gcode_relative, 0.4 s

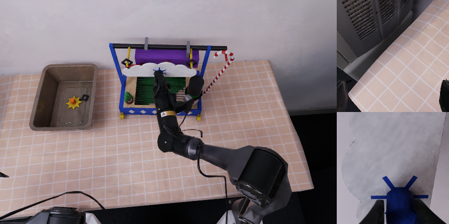R 413 -43 263, 99 12 1, 1 -1 -100, 21. L 124 519 272, 48 48 -73, 70 -71 -2, 80. Camera 4 -29 856, 43 -5 -90, -8 -100 2

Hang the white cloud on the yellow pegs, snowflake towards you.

T1 G91 G1 X0.8 Y0.5 Z-9.5 A0.0 B0.0 C0.0 S0.0
T2 G91 G1 X0.0 Y0.0 Z0.0 A0.0 B0.0 C0.0 S80.0
